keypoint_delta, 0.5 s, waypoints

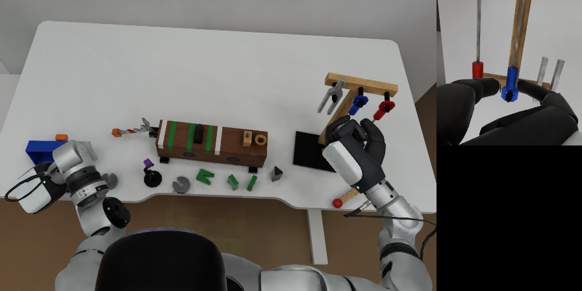R 327 628 386, 31 0 95, -95 12 30, 22, tips -11 93 190, -11 131 193, -17 98 120, -37 101 116, -58 102 120. L -388 835 323, -25 89 39, -83 1 -56, 47, tips -6 73 201, -4 134 206, 5 92 125, 26 97 121, 46 100 126. Camera 868, 5 89 45, 100 -5 0

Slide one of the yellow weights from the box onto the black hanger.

R500500500504500499495501501t500501500i500500500 L494514506493500494504500503t500501500i500500500
